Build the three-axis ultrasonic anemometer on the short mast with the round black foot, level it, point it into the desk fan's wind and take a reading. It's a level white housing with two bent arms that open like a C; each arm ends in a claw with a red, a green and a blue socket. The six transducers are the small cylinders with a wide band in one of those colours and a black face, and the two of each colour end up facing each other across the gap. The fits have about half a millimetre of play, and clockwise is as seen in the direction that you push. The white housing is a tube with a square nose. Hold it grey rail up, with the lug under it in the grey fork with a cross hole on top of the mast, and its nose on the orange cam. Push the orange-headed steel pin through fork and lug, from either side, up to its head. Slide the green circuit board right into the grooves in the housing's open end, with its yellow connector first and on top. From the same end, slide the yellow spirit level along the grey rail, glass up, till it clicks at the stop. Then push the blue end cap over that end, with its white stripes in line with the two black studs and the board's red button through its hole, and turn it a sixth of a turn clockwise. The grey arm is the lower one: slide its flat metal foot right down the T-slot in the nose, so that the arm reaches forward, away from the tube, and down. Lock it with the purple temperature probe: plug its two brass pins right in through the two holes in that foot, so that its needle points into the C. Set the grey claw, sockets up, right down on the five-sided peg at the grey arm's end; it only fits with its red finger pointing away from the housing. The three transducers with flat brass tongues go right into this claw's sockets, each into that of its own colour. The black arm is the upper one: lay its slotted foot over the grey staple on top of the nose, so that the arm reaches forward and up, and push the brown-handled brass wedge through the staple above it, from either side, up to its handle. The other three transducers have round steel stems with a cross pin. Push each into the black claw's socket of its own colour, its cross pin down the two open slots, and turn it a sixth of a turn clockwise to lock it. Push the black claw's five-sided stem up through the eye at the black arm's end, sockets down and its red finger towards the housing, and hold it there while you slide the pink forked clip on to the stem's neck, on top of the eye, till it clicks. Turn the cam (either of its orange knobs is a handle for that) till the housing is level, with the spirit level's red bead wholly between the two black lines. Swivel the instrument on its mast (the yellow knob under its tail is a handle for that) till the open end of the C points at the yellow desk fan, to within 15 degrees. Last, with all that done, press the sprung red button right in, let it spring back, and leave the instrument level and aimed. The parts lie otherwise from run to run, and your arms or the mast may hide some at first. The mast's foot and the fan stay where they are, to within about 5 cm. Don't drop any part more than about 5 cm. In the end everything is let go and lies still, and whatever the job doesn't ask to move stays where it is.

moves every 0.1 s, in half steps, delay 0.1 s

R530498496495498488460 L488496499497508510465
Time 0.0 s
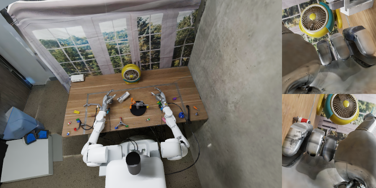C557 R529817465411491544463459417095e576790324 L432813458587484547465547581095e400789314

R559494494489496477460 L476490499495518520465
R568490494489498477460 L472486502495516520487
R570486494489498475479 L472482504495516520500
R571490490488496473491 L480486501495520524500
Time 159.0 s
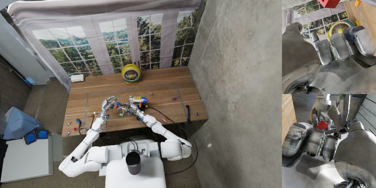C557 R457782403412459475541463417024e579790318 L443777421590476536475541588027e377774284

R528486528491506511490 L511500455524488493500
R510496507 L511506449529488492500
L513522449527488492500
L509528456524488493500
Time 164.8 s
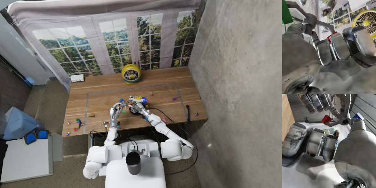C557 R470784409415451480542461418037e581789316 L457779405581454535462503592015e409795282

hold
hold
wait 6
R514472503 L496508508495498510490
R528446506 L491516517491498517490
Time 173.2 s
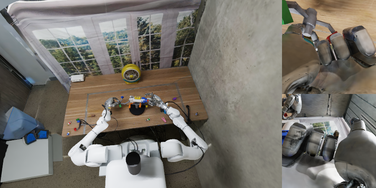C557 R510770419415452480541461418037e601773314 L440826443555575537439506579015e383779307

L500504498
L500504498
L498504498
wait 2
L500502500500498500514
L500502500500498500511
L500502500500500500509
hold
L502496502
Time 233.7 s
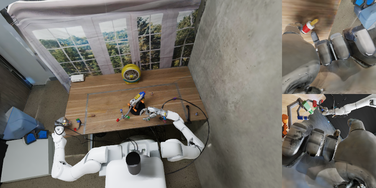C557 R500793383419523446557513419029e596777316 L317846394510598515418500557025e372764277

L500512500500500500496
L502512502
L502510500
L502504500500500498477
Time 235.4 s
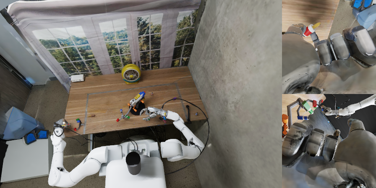C557 R500793383419523446557513419029e596777316 L322837384510599512418502557013e373760265

L544458437498500504490
L547468445
L532478466
L538488472498502502490
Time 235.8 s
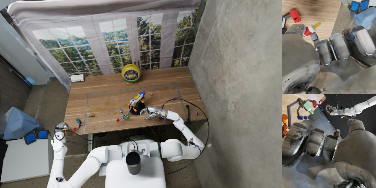C557 R500793383419523446557513419029e596777316 L330829373509599510418501557013e377755251

L552494469
L568496462500502502490
L544498475
L549506483
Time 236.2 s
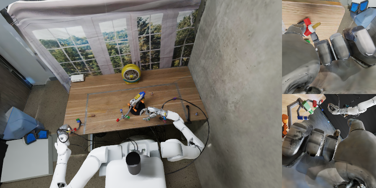C557 R500793383419523446557513419029e596777316 L340828367508599510419501558013e381754244

L559510486500500504490
L577518483
L555514489
L552516495
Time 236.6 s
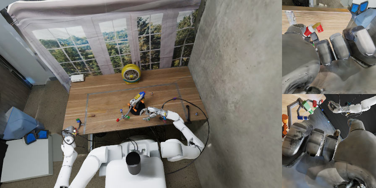C557 R500793383419523446557513419029e596777316 L350830364506599510419499558013e385754240

L558516500502502502490
L580524499
L556518497
L554518503
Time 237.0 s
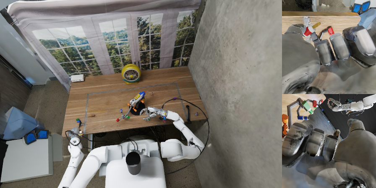C557 R500793383419523446557513419029e596777316 L361834363505599510419498559013e387755239

L557518512504502500490
L579524517
L555518511
L553514517
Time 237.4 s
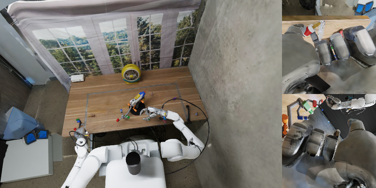C557 R500793383419523446557513419029e596777316 L372838364506599511419498559013e388758240

L557514525504500500490
L576518531e508544529
L555512521
L553510525502502496490
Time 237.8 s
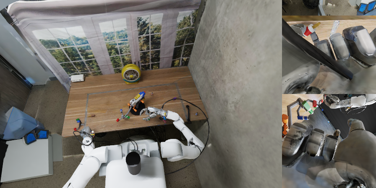C557 R500793383419523446557513419030e596777316 L382841368505599512419497559013e388764244

L556508533502500496490
L572510540
L548506531
L546500537504502496490
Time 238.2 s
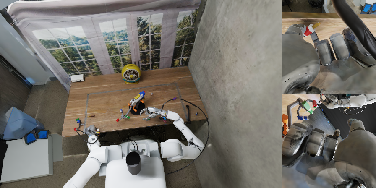C557 R500793383419523446557513419030e596777316 L393843373507599513419498559013e389771251

L547498543504498496490
L563496552504498496490
L546498537e526540532
L542492541e528538530
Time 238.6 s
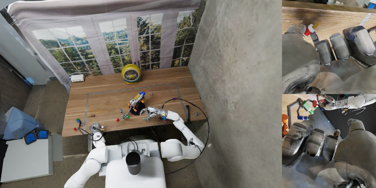C557 R500793383419523446557513419030e596777316 L402843380508598515418498558013e391778260

L537490542500500496490
L539484546
L530484540
L522490529e537528516
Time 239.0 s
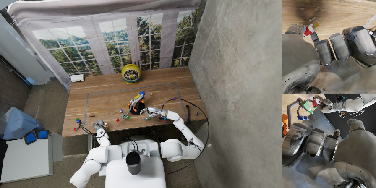C557 R500793383419523446557513419030e596777316 L409842387510598515418499558013e395785266

L511504517e547524493
L504518504
L494522500
L496518500
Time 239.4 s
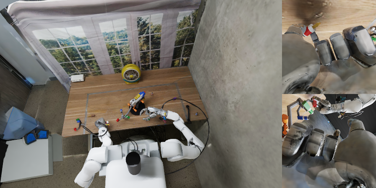C557 R500793383419523446557513419030e596777316 L411843390510598516419499558013e401788267

L494516500e521506487
L496514500e523506485
L494514498
L494510500
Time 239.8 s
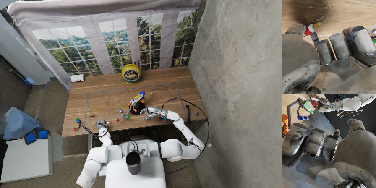C557 R500793383419523446557513419030e596777316 L411846390511598516419499558013e404789266

L496506500
hold
hold
hold
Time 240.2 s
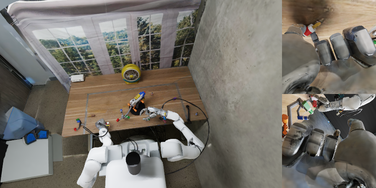C557 R500793383419523446557513419030e596777316 L411847390510598516419499558013e405790266

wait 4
L498502500
L498506500
L500508500
L500508500
L502508500
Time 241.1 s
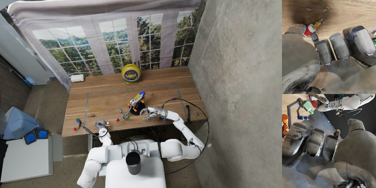C557 R500793383419523446557513419030e596777316 L410848390510598516419499558013e405790265

L502508500
L502504500
L502504498
L500500500
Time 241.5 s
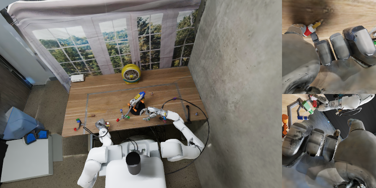C557 R500793383419523446557513419030e596777316 L410848391510598516418499558013e405790265

hold
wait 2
L502500500500500500518
L500500500500500500518
L500500500500500500513
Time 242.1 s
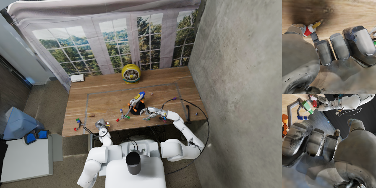C557 R500793383419523446557513419030e596777316 L410848391510598516418499558018e405790265

hold
hold
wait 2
R473502488509498491500 L502492498
R445506477515496481500 L500480496
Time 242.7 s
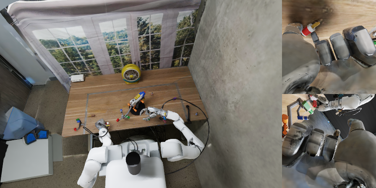C557 R499794383419525447558513419030e597777316 L410848391510598516418499558025e405790265

R442500472517496483500 L496476498
R441500476517496483500 L492466498
R437504478517496479500 L490460495
R441500480517496481500 L490460497
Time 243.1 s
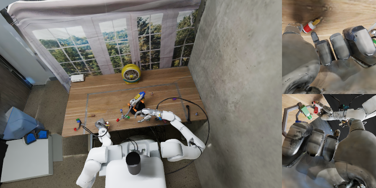C557 R487796378426542448562513422030e598776315 L411844389511598515419500558025e404789264

R447498487517498485500 L502464474510498499500e515486453
R446500491517498483500 L513464449516498495500e529472412
R440500490515496483500 L522470427515498491500
R454496491511496491500 L511482445508498494500
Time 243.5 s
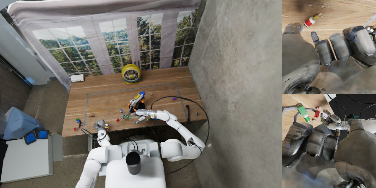C557 R477798376433557453565513425030e597776317 L413836384513596523418497558025e406785256

R454502491511496489500 L509480448512498495500
R448510495513496485500 L516470443516498493500
R436506490515496483500 L518468427517496491500
R452502491511496489500 L509480444510498495500
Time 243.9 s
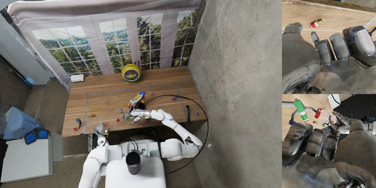C557 R468800375441568457567512427030e593779320 L417831374518592533418496557025e410775240

R450504493511496489500 L509480444512498493500
R442516500513496483500 L516470443521498489500
R430512498515494483500 L516470431521498489500
R426512499517494483500 L512476433519500489500
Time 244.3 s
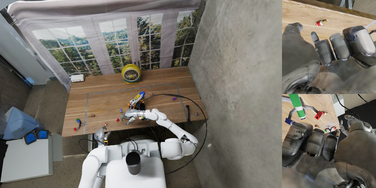C557 R458804375450578462570510429030e587782326 L422825365525585545417495556025e415761226

R426518503517494483500 L514478441521500487500
R428518502515494483500 L509482446519500487500
R429524508515494483500 L511486453517502487500
R429528510515494483500 L508484460517502487500
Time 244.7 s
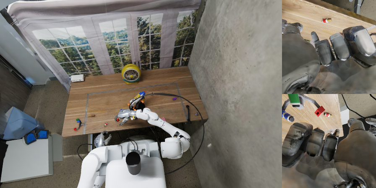C557 R445808377462588471573509432030e575785335 L426819355534574558417495555025e417746218

R429532512515494481500 L510484465517502485500
R454516503509496489500 L505494478511502491500
R454518505509496489500 L505496484509502491500
R449534517511496485500 L507488486515502485500
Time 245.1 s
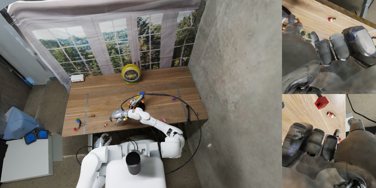C557 R435814380472594478575507434030e563786342 L428817350542564564417498556025e415740216

R437538516513494483500 L509486483517504483500
R457522507509496489500 L505496486509502491500
R459524510509498489500 L504496494509502491500
R453538519511498487500 L506490496515502483500
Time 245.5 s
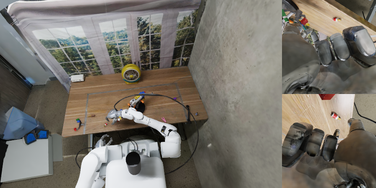C557 R426820383482597485577504436030e552785348 L430815347549553569418502557025e413741217

R443546521513496485500 L508492494517504481500
R459526512509496491500 L506496496509502489500e510516503
R461526512509496491500 L506498500509502489500e516520503
R455538521511496487500 L504494502513500483500
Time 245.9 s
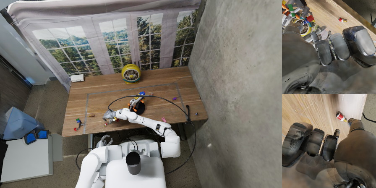C557 R418827387491599491578502437030e542782351 L432813346556541572419507559025e412744218

R449546521511496485500 L504496502513502481500
R463528512509496491500 L504496502509502487500
R482524503504496496500 L506496506511502481500
R494528500 L509494511516502469500e507550520
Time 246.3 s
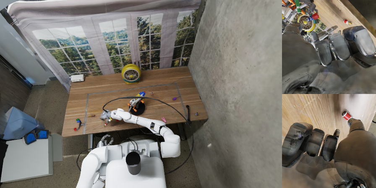C557 R410834391498600497579500438030e532779353 L433812346561528574421513560025e413749220

R500524498 L513498517518502465500e510562529
R500510496 L513500521518500465500
R496502494 L513500525513500477500
R496502496 L515502525509502489500
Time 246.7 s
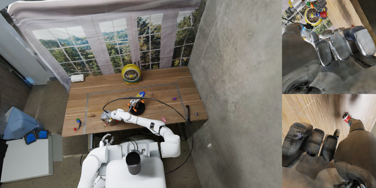C557 R410837392498600497579500439030e532779353 L435811349565505576425524562025e413759225

R498502496 L509500523504502492500
R498502496 L507500518502500494500
L507500516504500496500
L507502514504500496500
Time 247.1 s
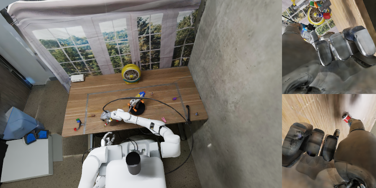C557 R410837391498600497579500439030e532779353 L437811353566499575427526564025e414764228

L505500516502500496500
L503498514502500496500
L502498508
hold
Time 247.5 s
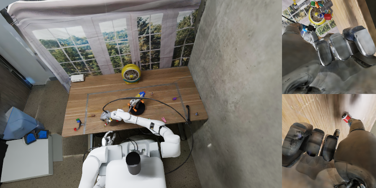C557 R410837391498600498579500439030e532779353 L438812355566496575428527564025e414767230

hold
hold
R498516498498498498500
R494530496496498496500
R496534496496498496500
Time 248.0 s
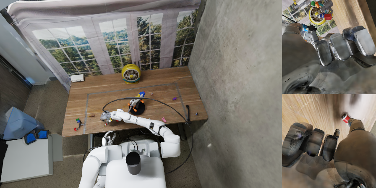C557 R410839391499600497580499440030e531778353 L438812356566495575428527564025e414767230

R496522498498498498500
R498516500
R498514500
R500514500
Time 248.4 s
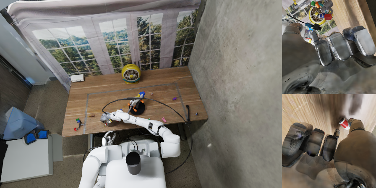C557 R409844390501600496580497441030e529778353 L438812356566495575428527564025e414767230

R502516500
R502512500
R500514498500500498492
R498514498500500500492
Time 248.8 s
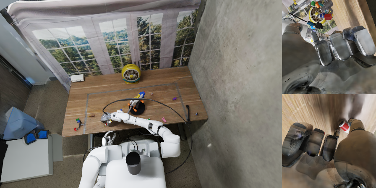C557 R409847390501600496580497441029e528778352 L438812356566495575428527564025e414767230

R500510498
R502504500498500500478
R502502500498500498477
R502502500500500498489
